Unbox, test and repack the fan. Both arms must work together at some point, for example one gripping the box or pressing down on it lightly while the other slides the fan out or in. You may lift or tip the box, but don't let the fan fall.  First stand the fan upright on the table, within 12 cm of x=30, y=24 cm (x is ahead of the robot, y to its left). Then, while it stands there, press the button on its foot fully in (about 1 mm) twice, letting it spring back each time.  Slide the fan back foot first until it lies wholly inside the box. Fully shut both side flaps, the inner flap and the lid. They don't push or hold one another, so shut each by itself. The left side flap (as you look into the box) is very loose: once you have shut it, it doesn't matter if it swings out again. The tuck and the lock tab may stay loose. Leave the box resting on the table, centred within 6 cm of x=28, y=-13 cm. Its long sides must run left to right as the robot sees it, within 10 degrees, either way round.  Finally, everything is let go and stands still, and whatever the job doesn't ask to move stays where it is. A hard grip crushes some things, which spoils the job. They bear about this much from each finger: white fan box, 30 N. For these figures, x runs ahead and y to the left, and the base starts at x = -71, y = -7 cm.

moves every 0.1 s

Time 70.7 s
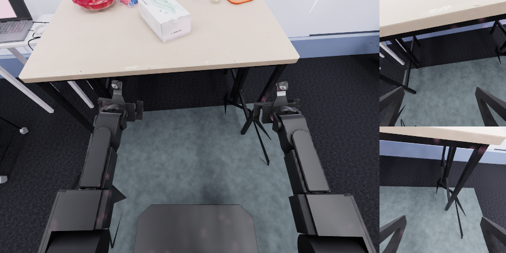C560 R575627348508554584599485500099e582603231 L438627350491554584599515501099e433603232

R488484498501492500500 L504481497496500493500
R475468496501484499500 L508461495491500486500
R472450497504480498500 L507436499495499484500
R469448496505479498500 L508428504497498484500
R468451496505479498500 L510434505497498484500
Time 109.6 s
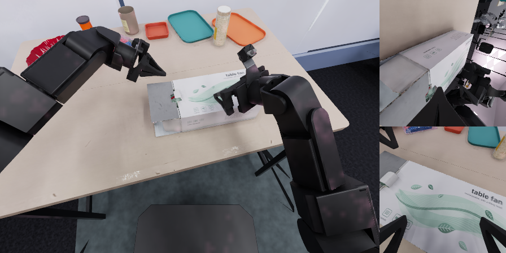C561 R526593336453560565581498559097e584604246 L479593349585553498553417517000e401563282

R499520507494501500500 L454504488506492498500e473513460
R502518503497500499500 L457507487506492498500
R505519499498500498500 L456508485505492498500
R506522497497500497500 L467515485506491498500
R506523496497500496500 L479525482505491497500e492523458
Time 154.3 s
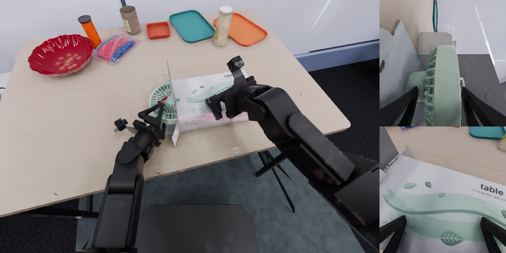C561 R523601337456560568584500554099e602592257 L479609328539501592501400501060e450609207

R502511497 L479497494496514502500
R501511497 L465494494497516506494
R502511497 L467492493496517505494
R501511497 L481492500497516504477
R502511497 L490493505499515505481
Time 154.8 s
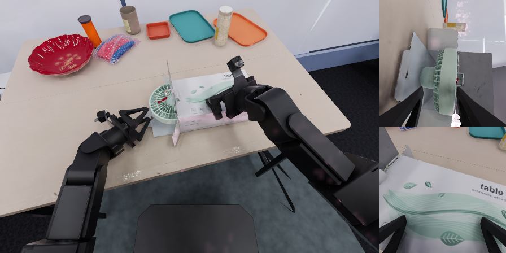C561 R523601337456560568584500554099e602592257 L467608325566512574508401510040e427605212

R502511497 L499497509498516503470
R502511497 L500504509496516504481
R502511497 L513508508496511504487
R502511497 L525507506497506502500
R502511497 L535506502498505501500
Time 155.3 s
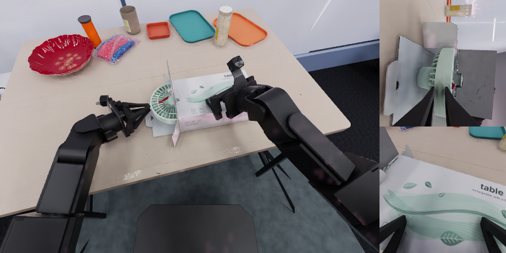C561 R523601337456560568584500554099e602592257 L469607330577519561515402511014e419602224

R502511497 L538505502498504500500
R502511497 L542503502498504499500
R502511497 L542502502499504499500
R502511497 L539501502500504499500
R502511497 L537501501499504500500
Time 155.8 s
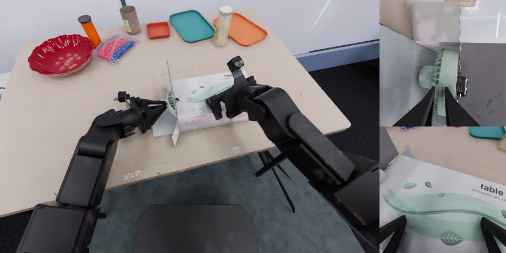C561 R523601337456560568584500554099e602592257 L481607332578520559517402511014e424604229

R502511497 L532503500498503500500
R501511496 L532500498500504498500
R501511496 L530500497500503497500
R501511496 L525502498e518506503
R500511496 L521501498
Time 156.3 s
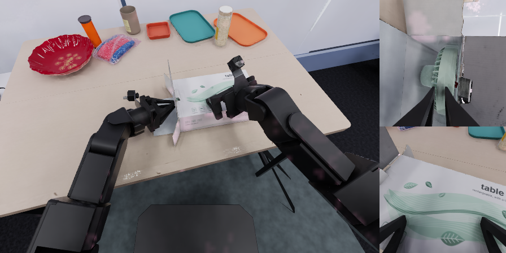C561 R523601337457560568584500554099e602592257 L488608334578521558517402512014e428605232

R501511496 L517500498
R500511496 L498499498497506502494
R500511496 L487497498496509504494
R500511496 L477494501497508505500
R500511496 L484497501498504504500
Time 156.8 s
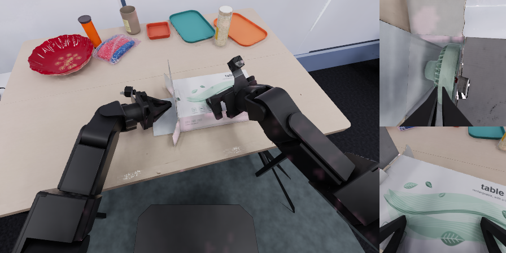C561 R523601337457560568584500554099e602592257 L484607333583527549523404516005e423603236

R501511496 L489497500499503502494
R500511496 L490497499498504502494
R501511496 L485497501499503503500
R501511496 L487496503500502502500
R501511496 L491499501499502501500
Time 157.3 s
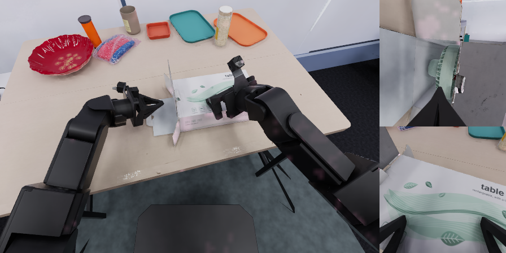C561 R523601337457560568584500554099e602592257 L479606333585531544526405516000e417600238

R501511496 L493500500498502501500
R500511496 L491501501498502502500
R500511496 L491500501
R500511496 L491501501499501502500
R500511496 L495502500
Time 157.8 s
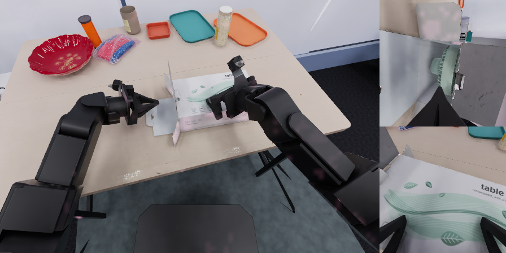C561 R523601337457560568584500554099e602592257 L475605333585534541529406517000e414599239

R500511496 L498502501
R500511496
R500511496 L501502500
R500511496
R500511496
R501511496
R500511496
R501511496
R500511496
R501511496
R500511496
R501511496
R500511496 L498496506501507504500
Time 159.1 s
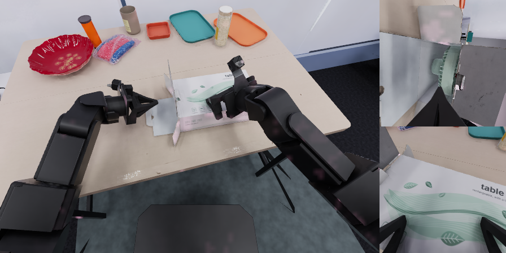C561 R523601337457560568584500554099e602592257 L475605333586534539530406517000e413597241

R500511496 L496491513502514508500
R500511496 L492488521504516511500
R500511496 L490490521504516512500
R500511496 L492496516502516512500
R500511496 L492495517502515511500
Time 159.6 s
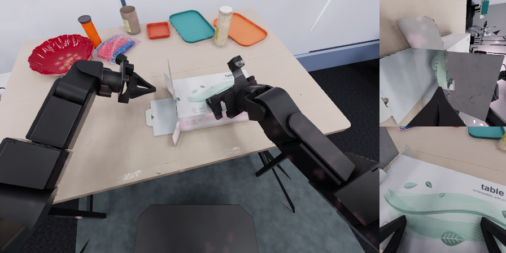C561 R523601337457560568584500554099e602592257 L473598341587546515547412500000e406586260

R500511496 L492494524500514513500
R500511496 L493495530498512515500e491456551
R500511496 L498496536494504513500e497455551
R500511496 L498502537490497514500
R500511496 L501507527491496510500
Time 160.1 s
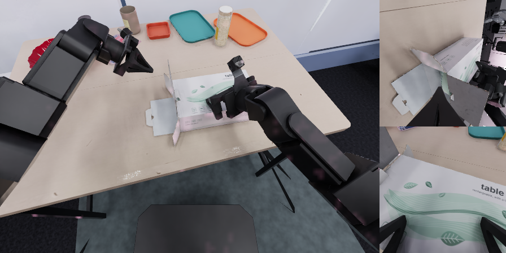C561 R523601337457560568584500554099e602592257 L471594355577564503564423500000e405570281

R500511496 L518506523491497508500
R500511496 L529507522489496509500e525473538
R500511496 L530502519492498507500e522471535
R500511496 L522512511495500507500
R501511496 L520527505495498505500
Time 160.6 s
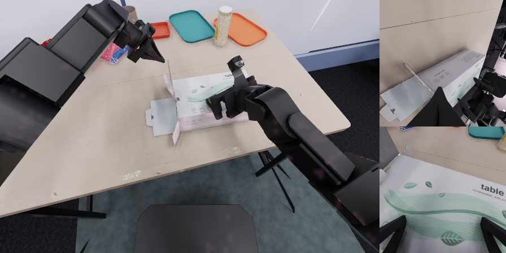C561 R523601337457560568584500554099e602592257 L479594366569573499572432513000e414558296

R501511496 L515538496496499503500
R501511496 L508536491499502500500
R501511496 L490529483502503497500e485511485
R501511496 L480522478503503494500e473510477
R501511496 L471515473506504495500
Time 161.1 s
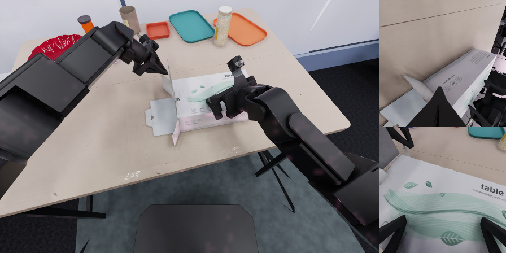C561 R523601337457560568584500554099e602592257 L478605363571571500570429508000e413563292

R501511496 L477511471507504493500
R501511496 L493509466507505491500
R501511496 L499507466507505491500
R500499500 L506505465507506490500
R499488503 L510505467508505491500
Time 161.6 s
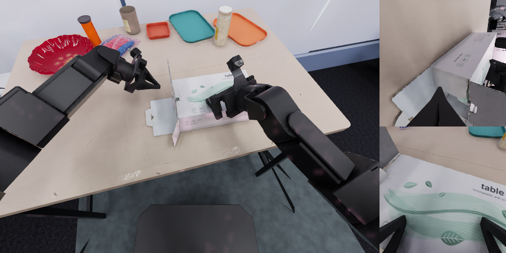C561 R523601337458562566584500554099e601592258 L475609350580560503560420493000e403569279

R499477507 L518506470508505491500
R497466510 L522505473507506491500
R494468494510498499479 L524504483506505491500
R488472477517495496479 L525503490505504492500
R486482471512494498489 L521502494503503494500
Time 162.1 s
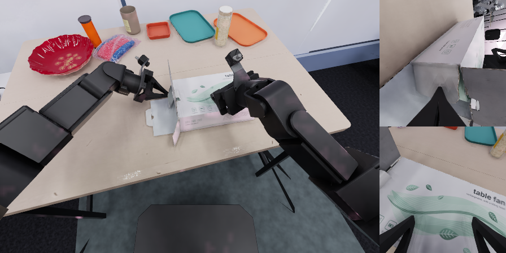C561 R523596334462561569583490555077e602591259 L484609343587549504549416478000e403575274

R488488467510494497481 L517505497501502495500
R492483468515495495480 L512508501501501496500
R490483471511494498489 L511508501
R488487467510494497481 L508506499
R491483468515494494480 L505504498
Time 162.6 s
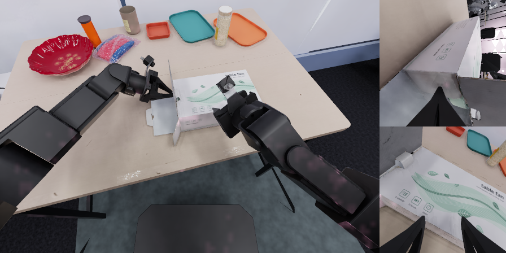C561 R521595322466553577577469555041e603593252 L487610344589546503545414476000e406577274

R489486470510494498489 L505503497
R485494471509494496483e495508483 L496503488504501500500
R480494475514494492483 L486503479508502500500
R480495477508494497491 L487503479505502500500
R474501485505494497493 L481504482505501502500
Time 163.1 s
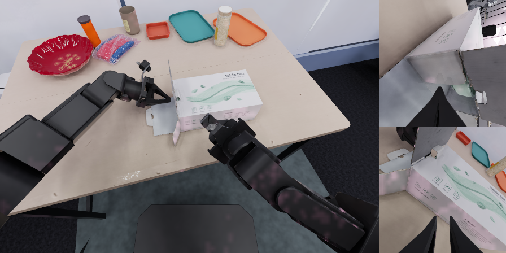C561 R515599310467547582567451556015e602597244 L483611340589546505545416469000e402577270

R474503496507496493492 L485498484508502501500
R468509495505495493500 L482500480507502501500
R479503499504497496500 L487502486503501501500
R486500502505498497493 L490501488502501501500
R486498504506498497493 L492499489504501501500
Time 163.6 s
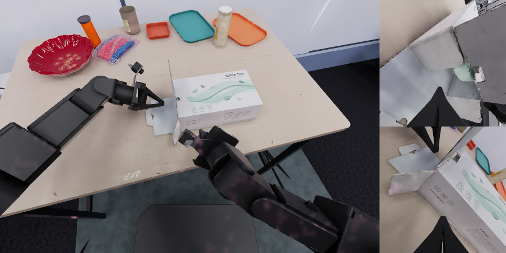C561 R508605308469547583558441555000e595600245 L479611335588546507545419462000e398576265

R482500502504497497500 L490501487504501501500
R484497503504498498500 L491502488
R487494504504499499500 L493501490502501500500
R489493504504499499500 L494500491
R490492504504498500500 L493501491502500501500
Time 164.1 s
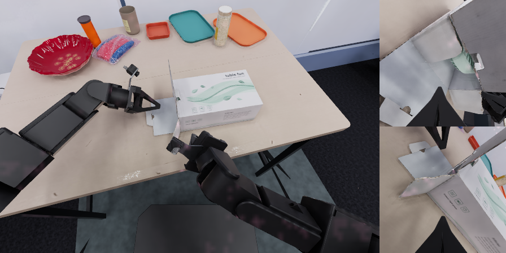C561 R502610307471548583552435555000e590602246 L475611333588546509545422458000e395576262

R490492504504498500500 L494501491
R490492504505499499500 L494500491502501501500
R489491504504499500500 L495500492
R492490504503499502500 L496500494
R495488505503499502500 L497500494
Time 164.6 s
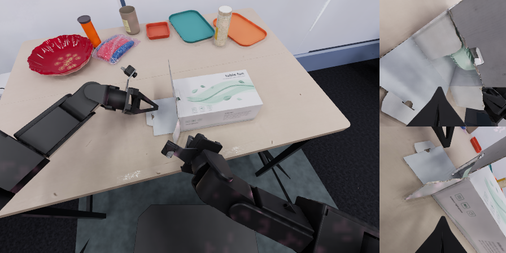C561 R500612306472547584550433555000e588602246 L474611331588547509546423456000e394575260

R496487505503499502500 L498500494
R496487505503499503500 L497501494
R496487505503499503500 L497501495
R497487505503499502500 L498501496
R497488504502499502500
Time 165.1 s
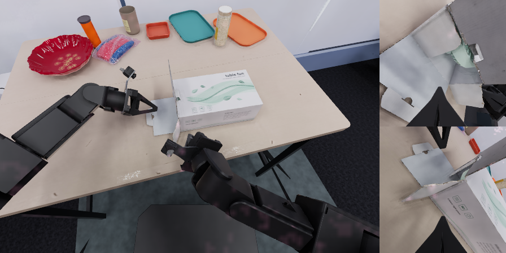C561 R500611308471546584549432554000e588602247 L474611330588547509546423456000e393575259

R498492502
R498493500
R498495500
R499497500
hold
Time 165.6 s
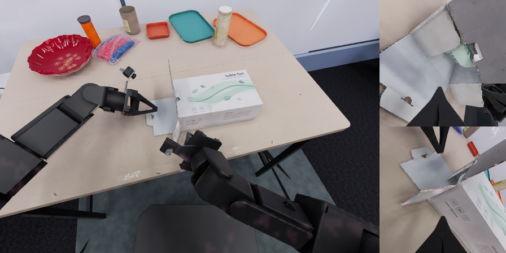C561 R499609308470545584550432554000e587602248 L474611330588547509546423456000e393575259

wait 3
R488503500502499497500
R475505500503497493500
R465506506502496491500
R467509512502495490500
R478508523503497489500
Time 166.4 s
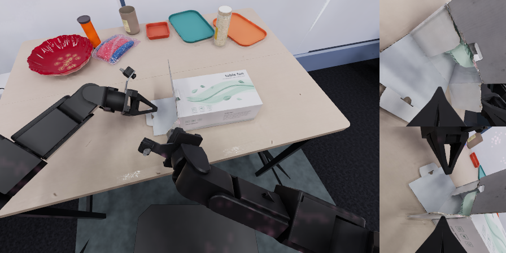C561 R487608310469544584540425553000e578603255 L474611330588547509546423456000e393575259

R486509528503499489500
R497508532503504489500
R506508533502508488500
R507504507502500490500
R507499484502491493500
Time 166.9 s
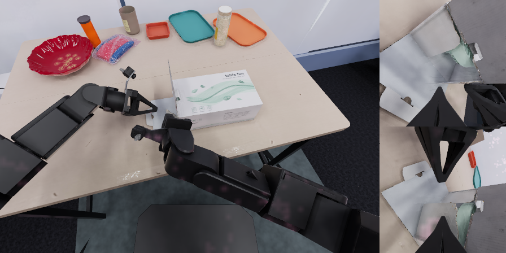C561 R485608321478544587529418549000e572601264 L474611330588547509546423456000e393575259

R513493472501488495500 L513500493504502500500
R516487472501489496500e529495495 L526500486507504500500
R511487481502493498500e520497495 L529499483505505499500
R516483491501497500500 L528499488502504499500
R525482498 L529500492501503498500
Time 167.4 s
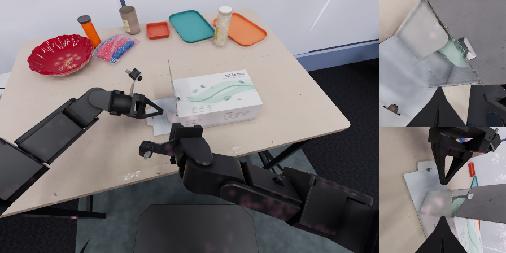C561 R490603311467544583517416552000e583598263 L479610327587548512547428449000e394576258

R526482502 L527501493500503498500
R527476508 L524501494499503498500
R527475506 L523501496
R527477506 L521500498
R517487505 L524499499
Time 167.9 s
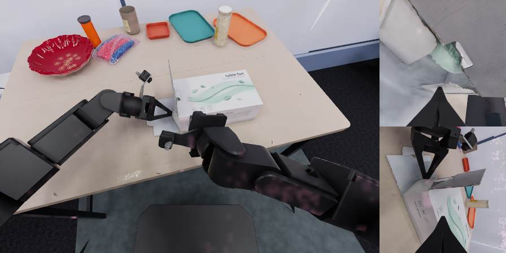C561 R501593312467545583516416552000e593593265 L486611326587547510545427448000e397579259

R506497502e502502495 L525499500
R503501501e500504494 L522497499
R503501501 L515496499
R501503498 L494496504506504501515
R501503499 L479497507512506503515
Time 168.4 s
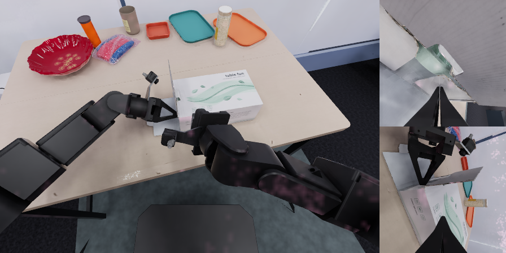C561 R503592312467544583516416551000e594593265 L490611324588546508542430442006e399580260

R501502499 L478500510508503504513
L469504514507501506518
L468502513511504505516
L472501514508502504510e493493500
L470502516507500504517e494494500
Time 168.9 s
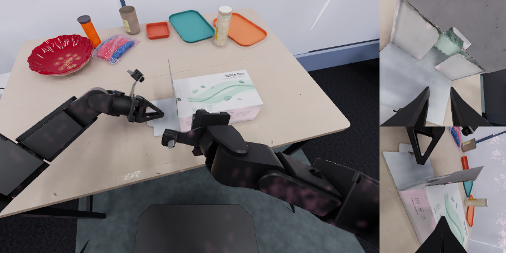C561 R503592312468544584516416551000e594593264 L477611327586551509541443429031e393575259

L475500513508502502516
L473504511507502503510
Re497504495 L478502513504499503500
Re497504495 L483498513504499502516
L485497511505501502516
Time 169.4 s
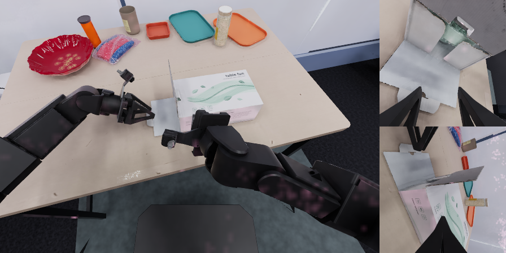C561 R503592312468545583516416551000e594594263 L469612327585552510539452421054e391573259

L483499512504500503510
L484499512504499502500
L487498510504500501500
L488498510503500501500
L487498511503499502500
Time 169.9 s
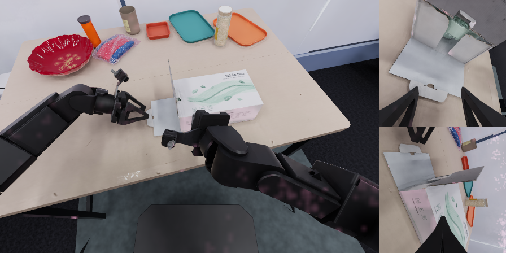C561 R503592312468544583516416551000e594594263 L465613328584553511538457418059e390572259

L487498511503499502500
L490498509
L493498510
L495497509
L496497509
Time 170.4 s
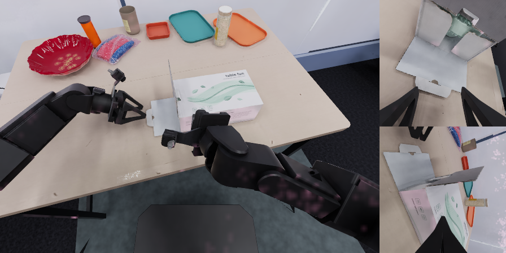C561 R503592312468544583516416551000e594594263 L463613329583554511538459417059e390571259

L496497508
L496497508
L497498506
L498499503
hold
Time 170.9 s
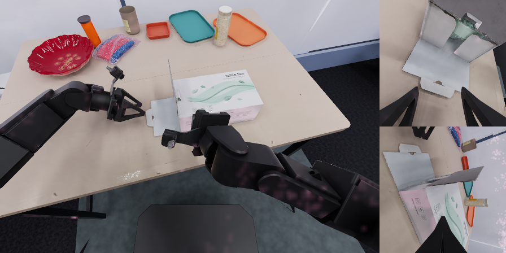C561 R503592312468544584516416551000e594594263 L462612331583554513539460417059e390570260

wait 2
R497501515 L501502500506503501500
R493501530 L501503500511506503500
R495502530 L502502501507504501500
R487500522 L504502501508504501506
R476498512 L506504501511506502506
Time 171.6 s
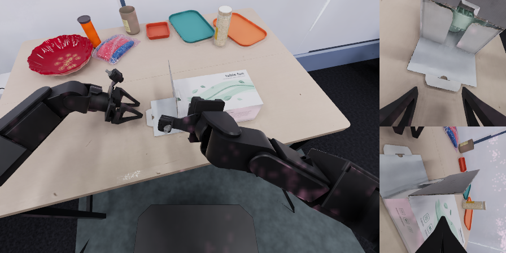C561 R499590320467544584517415550000e590593268 L459614331580558515534476409062e390571259

R463499506 L510502500512507501506
R461503499 L512504499512508501500
R474511496 L511502498507505499500
R476522495498498498500 L511503498507505499500
R478531496 L510506496510507501500
